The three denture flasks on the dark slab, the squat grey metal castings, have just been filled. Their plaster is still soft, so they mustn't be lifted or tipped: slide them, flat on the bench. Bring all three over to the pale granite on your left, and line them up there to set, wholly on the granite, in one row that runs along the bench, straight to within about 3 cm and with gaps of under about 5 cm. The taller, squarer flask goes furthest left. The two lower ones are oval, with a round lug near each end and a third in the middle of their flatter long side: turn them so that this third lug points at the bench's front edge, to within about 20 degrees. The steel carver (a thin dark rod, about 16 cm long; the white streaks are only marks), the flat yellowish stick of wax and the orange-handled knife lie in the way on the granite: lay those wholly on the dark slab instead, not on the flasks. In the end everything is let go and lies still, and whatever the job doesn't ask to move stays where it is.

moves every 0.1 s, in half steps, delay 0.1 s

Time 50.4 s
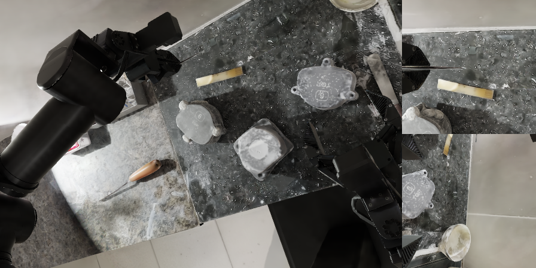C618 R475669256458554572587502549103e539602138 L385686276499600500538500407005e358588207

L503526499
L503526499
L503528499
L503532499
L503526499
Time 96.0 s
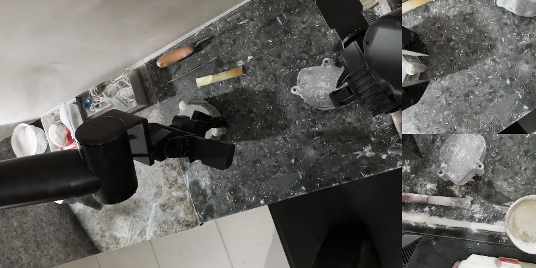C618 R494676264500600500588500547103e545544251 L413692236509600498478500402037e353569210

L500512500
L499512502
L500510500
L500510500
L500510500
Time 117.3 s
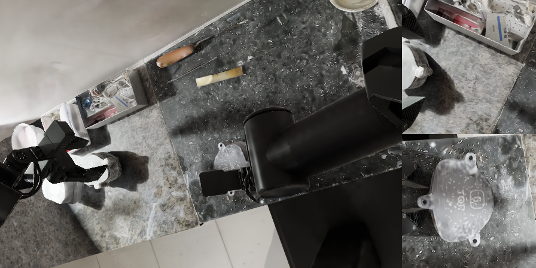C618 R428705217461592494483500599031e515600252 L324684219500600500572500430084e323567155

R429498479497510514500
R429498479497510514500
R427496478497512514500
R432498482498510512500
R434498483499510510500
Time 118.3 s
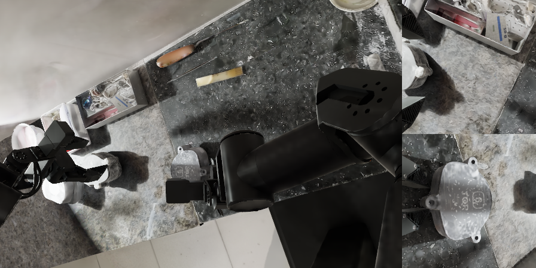C618 R398705211445584500499500600031e502611244 L324684219500600500572500430084e323567155

R496496499
R513496500
R524496498
R524490498
R520482499
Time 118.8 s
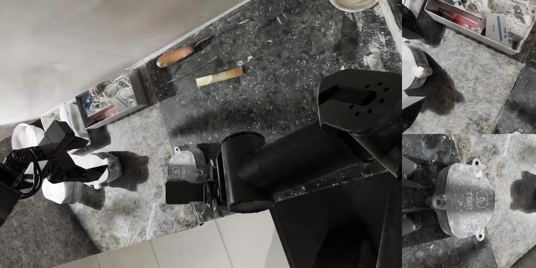C618 R400704210444583500500500600031e503611245 L324684219500600500572500430084e323567155

R511454500
R506432500
R495404502501500503540
R497394503501500503540
R495432502501498503540
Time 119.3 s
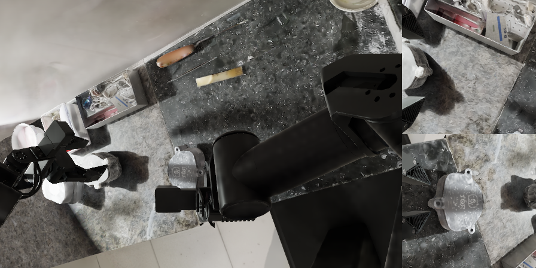C618 R402689210445583500501501600050e506607249 L324684219500600500572500430084e323567155

R496476505501498503530
R504500501500500500519
R503500499500500500510
hold
hold
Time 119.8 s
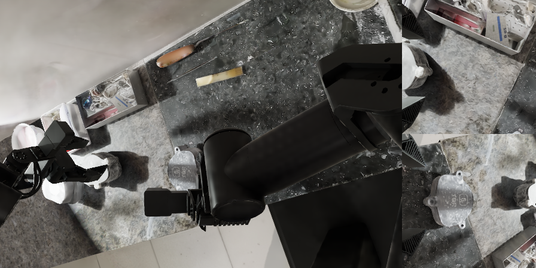C618 R401683210444583500500500600089e506603251 L324684219500600500572500430084e323567155

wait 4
R512504508500498494500e498492506
R537516532502496484500e497470520
R567524568506494470500e495442537
R599522603510494459500e496416547
R617502625508496454500e500398549
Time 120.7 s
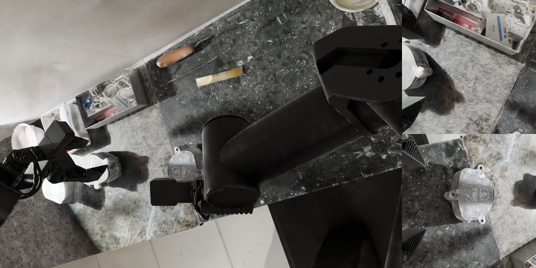C618 R412687217458591498496500600089e506596255 L324684219500600500572500430084e323567155

R626480634506500453500e504386544
R619458630507504458500e505384534
R605444610505508463500e506396524
R580442584502510471500e506416513
R546458555502506484500e504446506
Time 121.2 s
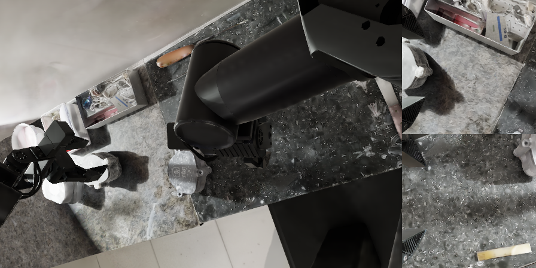C618 R443680242495600499498501600089e507572264 L324684219500600500572500430084e323567155

R516482527502502494500e503476503
R506496508
hold
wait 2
L519504507500504500500e502502511
L566512524499514502500e505506540
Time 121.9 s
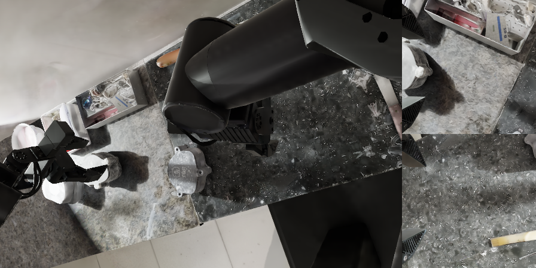C618 R447676247500600500500500600089e507566265 L324684219500600500572500430084e323567157

L633524537500530500500e512512579
L695530536499546497500e525520609
L728532509496554499500e540528625
L745528481497560497500e555536630
L735518454497562497500e567540622
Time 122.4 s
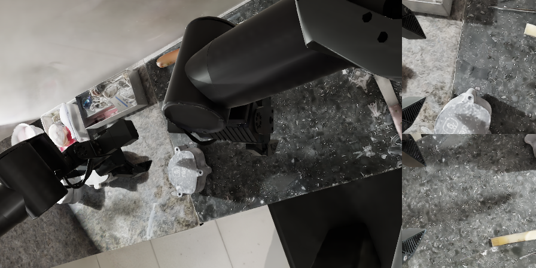C618 R447676247500600500500500600089e507566265 L364690225498600501547501411084e329571177

L703506437498556495500e570538601
L658498438498546493500e562532575
L595498455499530496500e541520545
L541498481501514498500e519510519
L511500493
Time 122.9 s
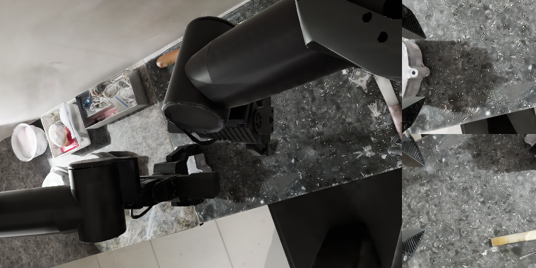C618 R447676247500600500500500600089e507566265 L402691214501600500511500401084e342578197

hold
hold
hold
L503504499500502500460
L501506496500502500460
L500510494498502499460
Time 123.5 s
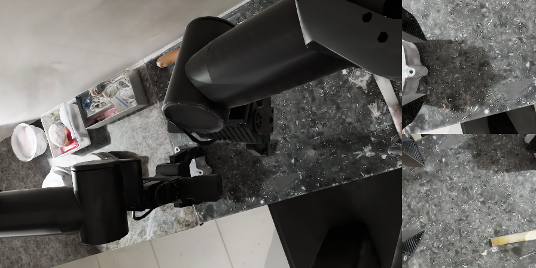C618 R447676247500600500500500600089e507566265 L402691214501600501509501400067e342578198

L500510494498504499473
L498510495499504502485
L499510497499504502493
L499510497
L498510493500502500500
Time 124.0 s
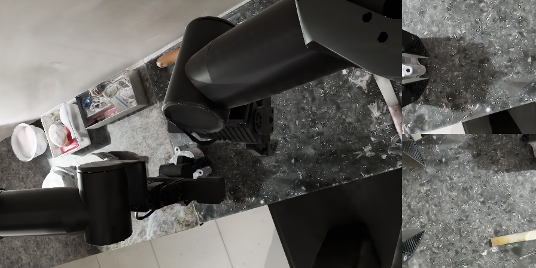C618 R447676247500600500500500600089e507566265 L403693213501600500506500400032e343579198

L500510494
L500510494498504499500
L499510496e504494506
L496504499
hold
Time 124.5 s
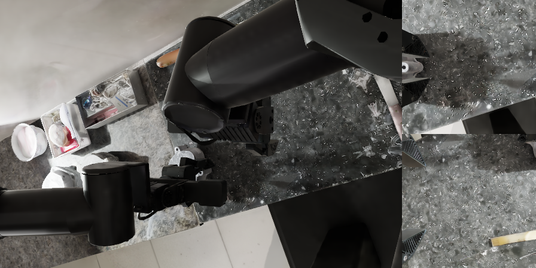C618 R447676247500600500500500600089e507566265 L403695211502600500504500400031e343579199

hold
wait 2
L499512502500496500500
L501524503500492500500
L503520499
L503522497
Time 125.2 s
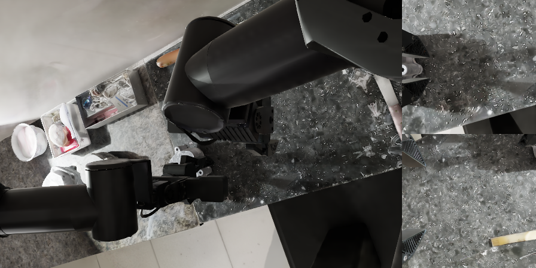C618 R447676247500600500500500600089e507566265 L402698212501600500507500400031e344581199

L503526499
L500526494
L500522494
L499520496
L491516495
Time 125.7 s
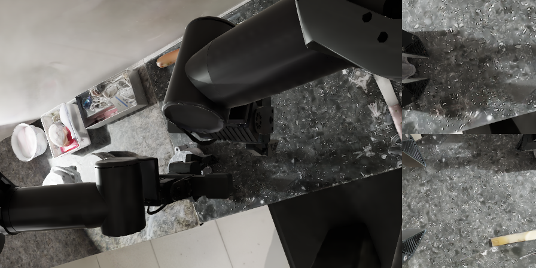C618 R447676247500600500500500600089e507566265 L402704213501600500507500400031e345583199

L487514493
L480508495
L478502496
L475500493500506500500
L475498487500514500500
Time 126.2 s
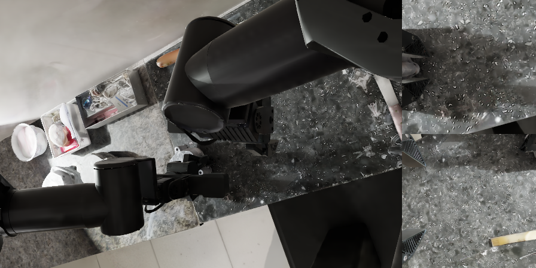C618 R447676247500600500500500600089e507566265 L399706212502600500505500400031e344582198

L481498489499510502500
L476500489499510502500
L472500488499516502500
L466500483499516504500
L476498491499510502500
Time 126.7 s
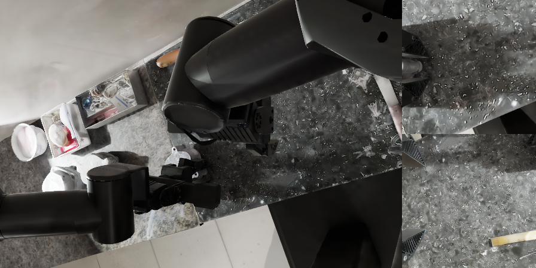C618 R447676247500600500500500600089e507566265 L394706209501600500492500400031e342577197

L477498492499510502500
L472500490499514502500
L466500488499518502500
L468498489499516502500
L467498490501514503500
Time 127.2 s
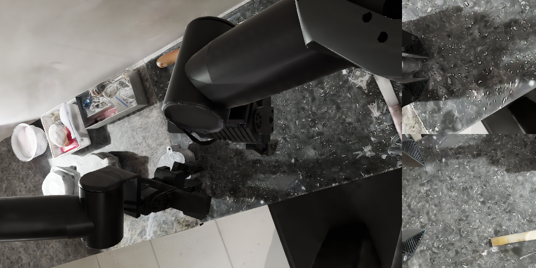C618 R447676247500600500500500600089e507566265 L389705207502600500480500402031e341573197

L467500490501516503500
L465500490499518502500
L469500493499514504500
L467500497499514504500
L467500497499518502500
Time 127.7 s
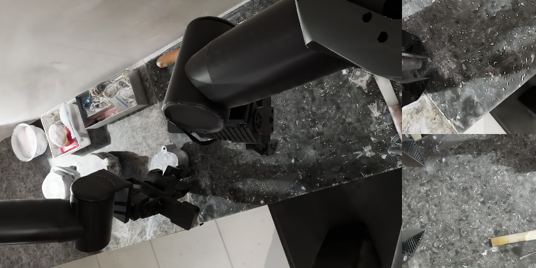C618 R447676247500600500500500600089e507566265 L383705205501600500466500406031e340568198

L462498495501518503500
L467498497501514503500
L468500499499514502500
L468500501499518502500
L460500500501520504500
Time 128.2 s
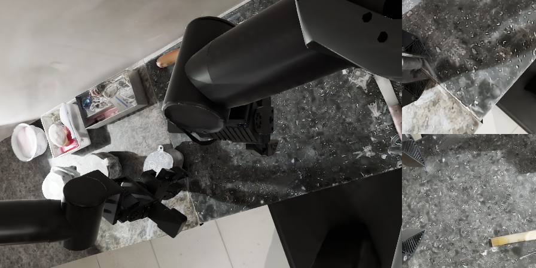C618 R447676247500600500500500600089e507566265 L376705203501600500450500413031e340563199

L470500502501514504500
L471500503501514503500
L470500502502518501500
L461500501501520503500
L473498503501512503500
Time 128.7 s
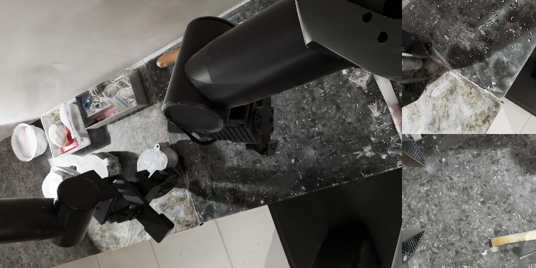C618 R447676247500600500500500600089e507566265 L370705203501600500438501421031e341559200

L473498505501512503500
L471500504499520502500
L464500506501522503500
L463500508501522503500
L463500508501522503500
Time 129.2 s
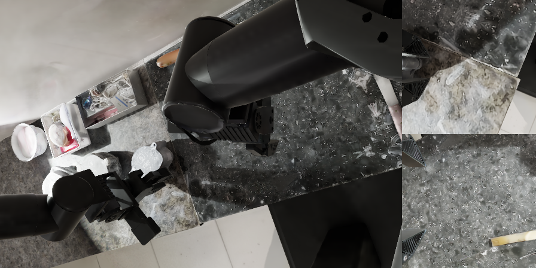C618 R447676247500600500500500600089e507566265 L364705203501600500426501433031e343557202

L465500509501522503500
L467498509501522503500
L467498509499524502500
L469500508499520502500
L468500512501520503500
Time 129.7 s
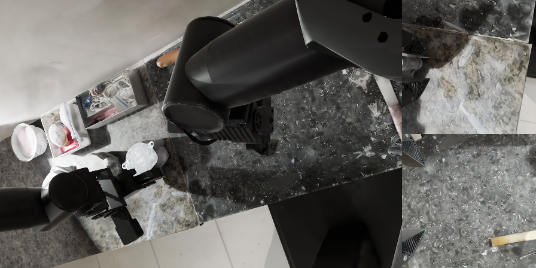C618 R447676247500600500500500600089e507566265 L357705204500600500414500449031e346555205

L468500512502524501500
L471500511502522501500
L471500511501520503500e497498497
L469500510499524502500e495500496
L478500507501514503500
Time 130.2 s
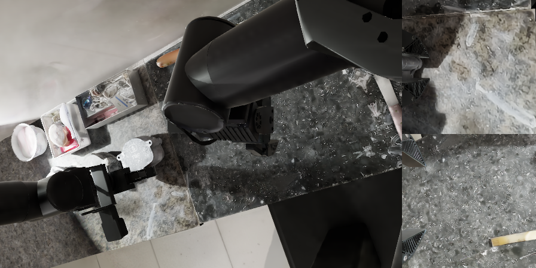C618 R447676247500600500500500600089e507566265 L351705206501600500405501469031e348554206

L491500501
L503498486
L507496475
L505490474
L505482480e485482484
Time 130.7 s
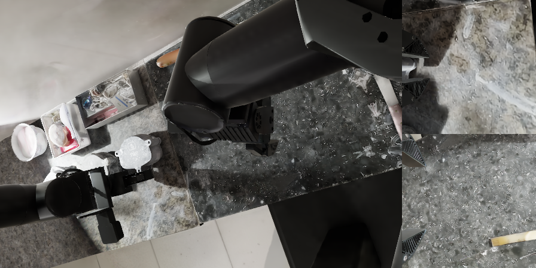C618 R447676247500600500500500600089e507566265 L350705204500600501404500473031e347553205

L501458492e488458481
L503438499
L498428506
L496428505
L496426505502500501540
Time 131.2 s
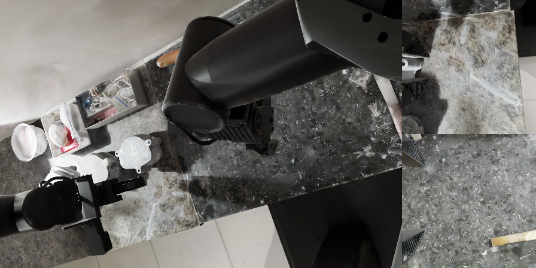C618 R447676247500600500500500600089e507566265 L351693201500600500404500472031e346541201

L498424506502500501540
L497424508502500501540
L497424508502500501540
L497452508502500501533
L497482508502500501521
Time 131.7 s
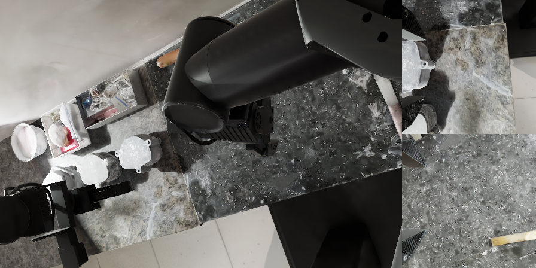C618 R447676247500600500500500600089e507566265 L350674202500600501404500472094e349525195

L500498500500500500509
hold
hold
hold
hold
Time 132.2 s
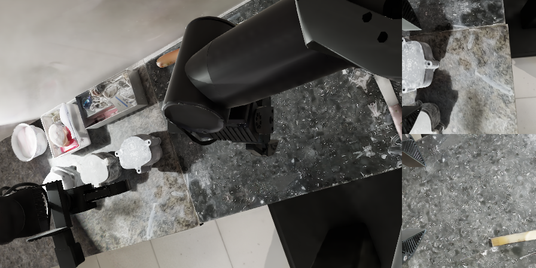C618 R447676247500600500500500600089e507566265 L350674202500600501404500472103e350523195

hold
hold
hold
hold
hold
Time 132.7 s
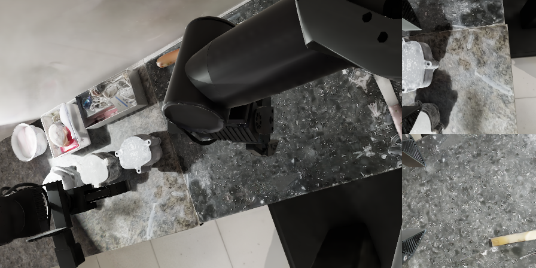C618 R447676247500600500500500600089e507566265 L350674202500600501404500472103e350523195

hold
hold
hold
hold
hold
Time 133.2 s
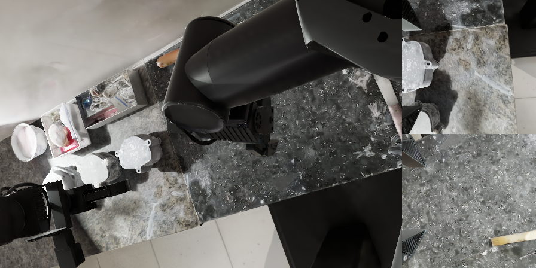C618 R447676247500600500500500600089e507566265 L350674202500600501404500472103e350523195

done
